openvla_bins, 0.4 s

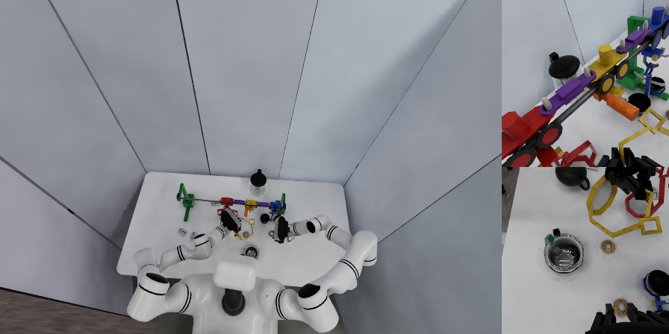R 119 332 1326, -42 34 84, 7 -91 41, 20. L -61 263 1339, 38 -11 92, 64 75 -18, 4. Camera 1409, 3 -54 -84

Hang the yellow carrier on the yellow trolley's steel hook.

107 134 110 131 93 82 88 128 128 128 128 128 128 0
